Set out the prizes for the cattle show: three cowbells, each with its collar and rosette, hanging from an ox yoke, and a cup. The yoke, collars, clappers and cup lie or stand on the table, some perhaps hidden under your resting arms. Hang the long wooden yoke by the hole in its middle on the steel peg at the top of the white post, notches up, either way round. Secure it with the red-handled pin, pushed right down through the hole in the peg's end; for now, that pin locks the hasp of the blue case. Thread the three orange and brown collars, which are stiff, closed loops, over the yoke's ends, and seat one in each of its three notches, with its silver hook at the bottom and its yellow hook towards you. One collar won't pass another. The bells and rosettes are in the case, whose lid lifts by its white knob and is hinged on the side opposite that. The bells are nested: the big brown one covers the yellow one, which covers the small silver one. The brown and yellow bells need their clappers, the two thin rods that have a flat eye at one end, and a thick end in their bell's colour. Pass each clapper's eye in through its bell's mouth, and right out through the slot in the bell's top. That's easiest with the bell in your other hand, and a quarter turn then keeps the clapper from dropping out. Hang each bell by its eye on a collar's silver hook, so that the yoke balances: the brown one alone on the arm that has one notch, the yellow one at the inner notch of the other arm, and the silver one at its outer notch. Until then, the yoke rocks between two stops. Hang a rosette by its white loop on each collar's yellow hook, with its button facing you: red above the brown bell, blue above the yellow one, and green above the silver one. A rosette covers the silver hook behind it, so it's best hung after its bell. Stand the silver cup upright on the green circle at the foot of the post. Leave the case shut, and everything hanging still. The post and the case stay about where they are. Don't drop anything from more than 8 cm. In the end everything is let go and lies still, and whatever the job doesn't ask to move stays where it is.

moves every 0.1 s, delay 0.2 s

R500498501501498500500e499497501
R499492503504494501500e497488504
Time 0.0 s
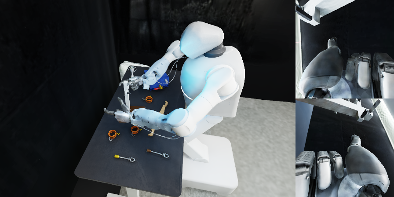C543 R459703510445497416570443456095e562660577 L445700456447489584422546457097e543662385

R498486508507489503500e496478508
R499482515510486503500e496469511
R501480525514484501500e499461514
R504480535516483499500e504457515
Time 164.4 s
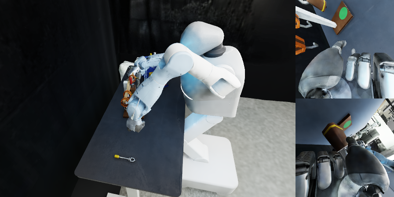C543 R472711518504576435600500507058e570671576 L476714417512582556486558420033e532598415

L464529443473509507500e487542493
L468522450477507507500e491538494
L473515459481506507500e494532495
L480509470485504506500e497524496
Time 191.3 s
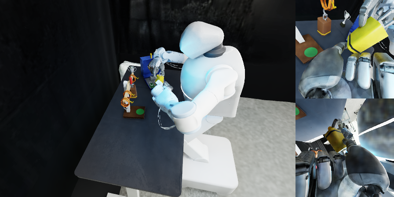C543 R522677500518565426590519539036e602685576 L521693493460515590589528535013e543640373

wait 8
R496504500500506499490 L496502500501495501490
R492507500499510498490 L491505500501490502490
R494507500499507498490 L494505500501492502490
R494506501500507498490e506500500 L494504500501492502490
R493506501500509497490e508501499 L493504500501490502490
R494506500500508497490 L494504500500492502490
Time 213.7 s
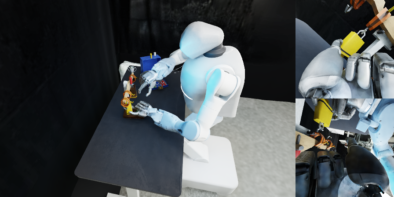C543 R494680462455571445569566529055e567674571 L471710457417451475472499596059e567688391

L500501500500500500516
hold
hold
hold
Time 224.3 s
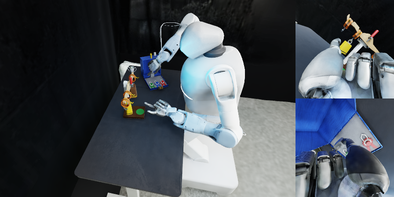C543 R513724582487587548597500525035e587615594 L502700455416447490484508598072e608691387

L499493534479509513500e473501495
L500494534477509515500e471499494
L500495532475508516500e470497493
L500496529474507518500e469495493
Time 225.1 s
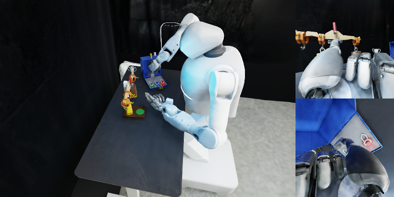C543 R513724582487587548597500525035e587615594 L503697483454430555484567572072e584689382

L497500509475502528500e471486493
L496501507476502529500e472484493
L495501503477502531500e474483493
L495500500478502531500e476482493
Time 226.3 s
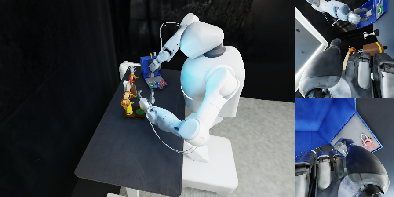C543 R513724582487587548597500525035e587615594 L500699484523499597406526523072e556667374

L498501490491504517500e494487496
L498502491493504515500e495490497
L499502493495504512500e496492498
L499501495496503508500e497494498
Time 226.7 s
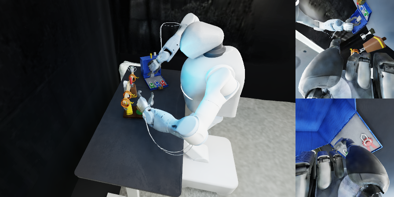C543 R513724582487587548597500525035e587615594 L500700480527520594404503527072e553662372

L499500496497501504500e499496498
L499500498e500498499
hold
hold
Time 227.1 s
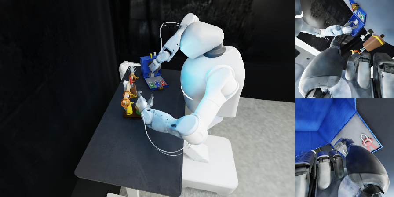C543 R513724582487587548597500525035e586615594 L500700479527526593404497529072e552660372

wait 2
R493495493500497500490e495497498
R477483472501489502490e484490492
R462470443501479504490e471483484
R456462412501470505490e461478475
R465463388500464504490e455479466
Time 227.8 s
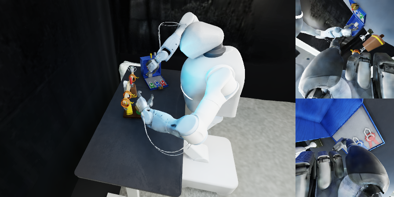C543 R503716569477586546591503541035e579611590 L499700479527526593404497529072e552660372

R483468370499461502490e454481460
R504474368499461501490e458486457
R521482381499464500490e465491459
R528488407499471499490e474495466
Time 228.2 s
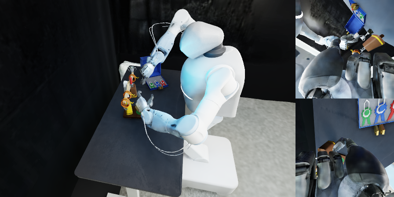C543 R494702516452584524555507583035e562604576 L499700479527526593404497529072e552660372

R522494445499483499490e485498479
R509499480499494500490e494500492
R502500497
hold
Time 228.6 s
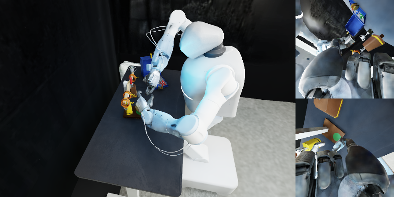C543 R502698490448585509529508595035e554602566 L499700479527526593404497529072e552660372

hold
hold
L501501504500500500473
L502502508500500500473
L503503509500500500491
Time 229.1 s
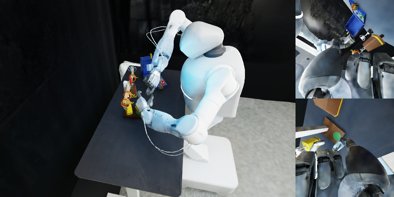C543 R502698490448585509529508595035e554602565 L499700479527526593404497529058e552660372

L502503507
L502503506
L502502506
L502502506e503508503
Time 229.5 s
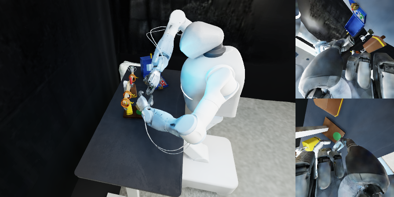C543 R502698490448585508529509595035e554602565 L500701482527526593404497529045e551662374

L502502505e504509503
L502503504
L502502504
L502501504
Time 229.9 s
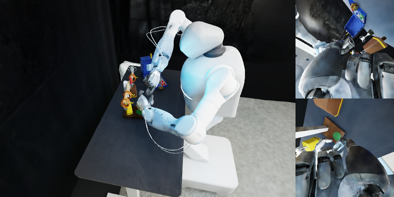C543 R502698490448585508529509595035e554602565 L501702485527526593404497529045e552664375

L501501504
L501501502
L501501502
L501502503
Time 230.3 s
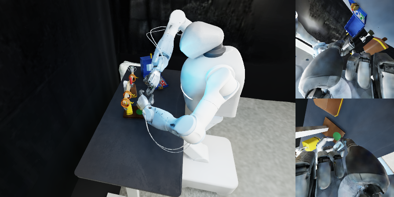C543 R502698490448585508529509595035e554602565 L501702486527526593404497529045e551664376

L502502504
L502501503e504507502
L501501503e504507502
L502502503
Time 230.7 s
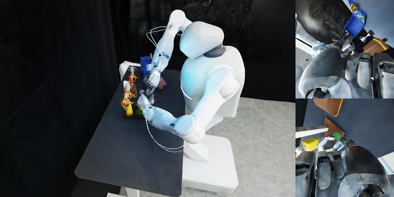C543 R502698490448585508529509595035e554602565 L502703487527526593404496529045e551665376

L501501504
L501501503
L501501502500500499460
L501501500500500499460
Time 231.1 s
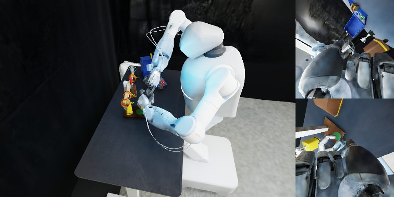C543 R502698490448585508529509595035e554602565 L502703489527526593404497529045e552667377

L500501500500500500478
L500500500500500500478
L500500500500500500478
hold
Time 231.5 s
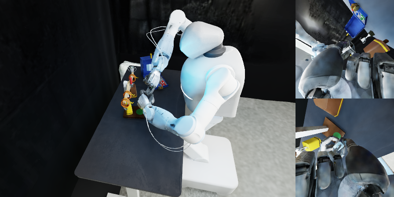C543 R502698490448585509529508595035e554602565 L502703489527525593404497529025e552667377

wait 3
R500500500500500500524
R500500500500500500524
R500500500500500500517
hold
hold
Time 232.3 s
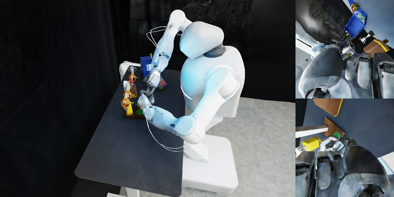C543 R502698490448585508529509595052e554602566 L502703489527525593404497529025e552667377

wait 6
R507482492499499501500e507495505
R526444478497497503500e523484517
R543421474496495505500e536479524
R538439483498495505500e531486520
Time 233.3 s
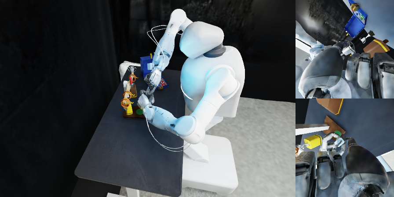C543 R508687485446584506527511596052e558600568 L502703489527525593404497529025e552667377

R516475494499498503500e513495508
R503496500
hold
hold
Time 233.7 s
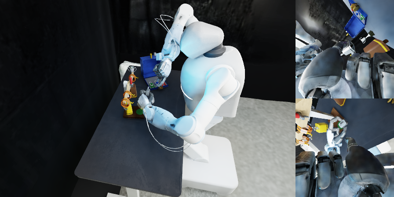C543 R517672481442582502523514596052e565595573 L502703489527525593404497529025e552667377

hold
R496501496e495501497
R485504485497501499500e484507490
R473508470492502499500e471515481
R466512455488502499500e461524473
R465516445486503498500e458534467
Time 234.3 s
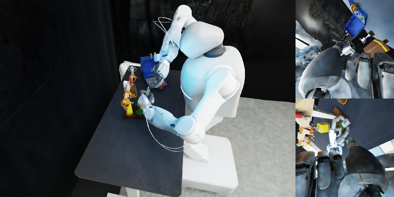C543 R510673474442582498525520595052e558600568 L502703489527525593404497529025e552667377

R468518438484504496500e459542463
R474518438483505495500e466546463
R481517444485506495500e475544466
R488514457488505495500e484536472
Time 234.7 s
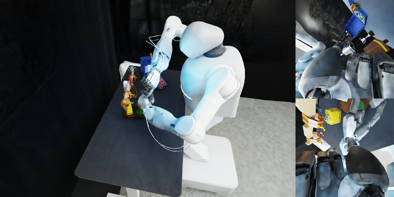C543 R495680449445582482532541586052e543614555 L502703489527525593404497529025e552667377

R494509474492503496500e492522483
R498503490497501498500e497509494
R500500498
hold
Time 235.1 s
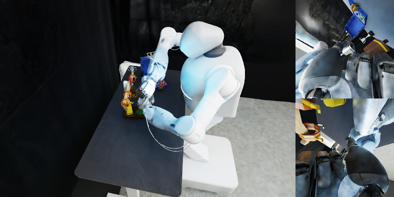C543 R491683437448582474539549578052e538625547 L502703489527525593404497529025e552667377

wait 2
L498506488499497499490e507500494
L495519458497490496490e524500479
L494533426494482493490e541495465
L500539411490480492490e547486462
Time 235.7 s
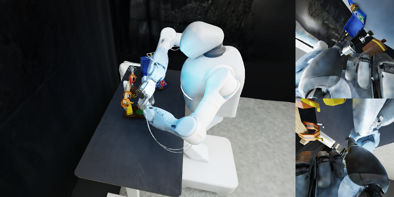C543 R491683437448582474539549578052e537626547 L501706481522526594403500523025e558666372

L506533416489483494490e542480467
L506520445491489496490e526483480
L503508478496496498490e510492492
L501502496
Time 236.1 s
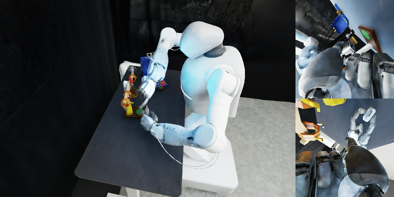C543 R491683437448582475539549578052e537626547 L502719449502538592400510498025e571661361

hold
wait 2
L482490494503495502490e498501502
L443466480512485507490e492505506
L419446466518478511490e487508509
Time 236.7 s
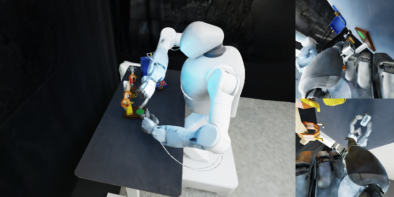C543 R491683437448582475539549578052e537626547 L499718447498537593401509495025e572661360

L437454470514483510490e490506507
L475481487506493504490e495503504
L496497499
hold
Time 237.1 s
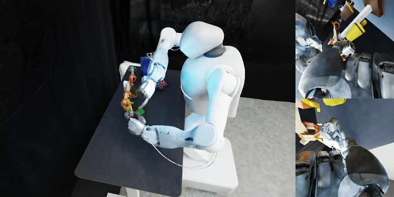C543 R491683437448582475539549578052e537626547 L474701437473517595404500473025e569663362

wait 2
L500501499500501500490
L500502499500503500490
L496501500
L492500501
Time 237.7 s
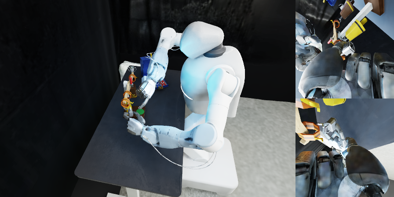C543 R491683437448582475539549578052e537626547 L474702437475517595403501475025e569663363

L495500501
L496500501
L494501500e501508505
L495500500e502509505
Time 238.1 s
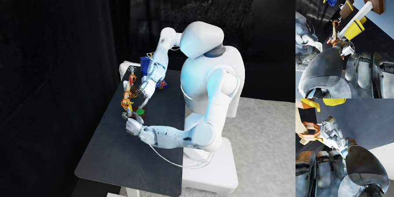C543 R491683437448582475539549578052e537626547 L472702437476517595403501475025e568664364

L496502501
L495501501
L495500501
L497501500
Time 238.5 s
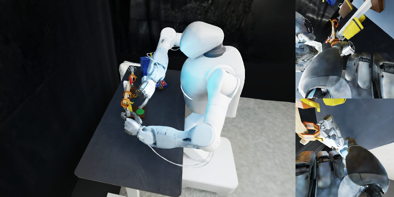C543 R491683437448582475539549578052e537626547 L470702438476517596403501475025e568666366

L498502500
L497502500
L497502500
L498503500e502508504
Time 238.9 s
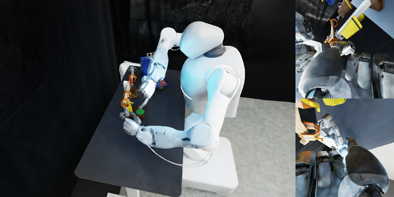C543 R491683437448582475539549578052e537626547 L468703438475517595403501475025e567667367

L499502500e504508504
L501504500
L501504500
L501504500
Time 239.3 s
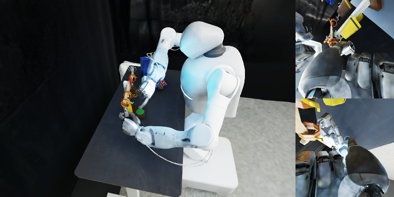C543 R491683437448582475539549578052e537626547 L467703438475517595403501475025e567669368

L501503500
L501503500
L501504501
L500504502
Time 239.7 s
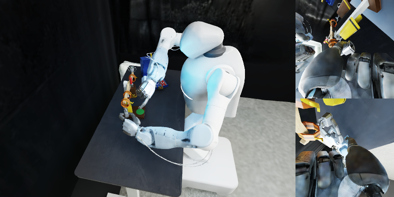C543 R491683437448582475539549578052e537626547 L468705438476517596403501475025e567670368

L500504502e504508504
L501503501e505508504
L501503500
hold
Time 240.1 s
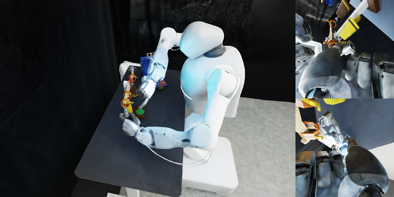C543 R491683437448582475539549578052e537626547 L468706438476517596403501475025e568672369

hold
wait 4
L501500500500500500519
L501500500500500500519
L500500500500500500516
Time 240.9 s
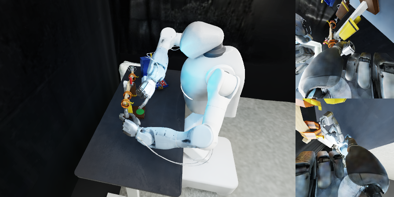C543 R491683437448582475539549578052e537626547 L468706438476517596403501475025e568672370

hold
hold
hold
hold
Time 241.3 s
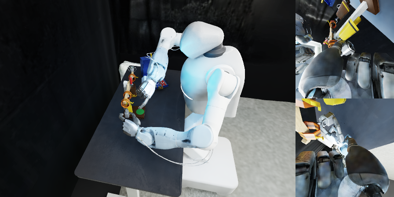C543 R491683437448582475539549578052e537626547 L468706438476517596403501475038e568672370

hold
hold
hold
hold
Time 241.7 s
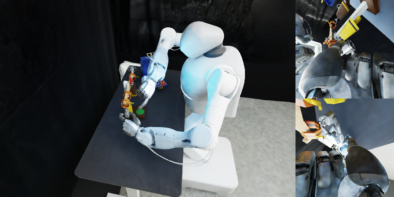C543 R491683437448582475539549578052e537626547 L468706438476517596403501475038e568672370

hold
L502497482e502490491
L506489448e505471476
L506485440e507466474
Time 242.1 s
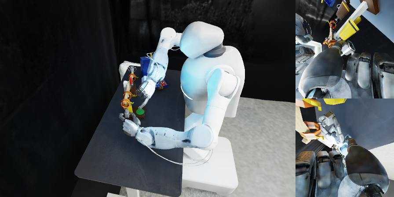C543 R491683437448582475539549578052e537626547 L468706436476516596403501476038e569670368

L503491468e504482487
L501498494
hold
hold
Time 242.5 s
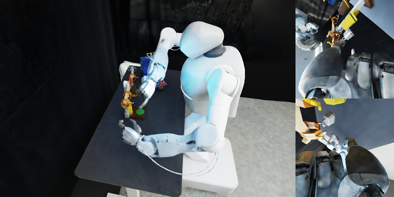C543 R491683437448582475539549578052e537626547 L470702421476517596403501475038e570662362

hold
hold
R500504505502501500500e500497501
R501512520509503498500e502489503
R502521540518506495500e505479506
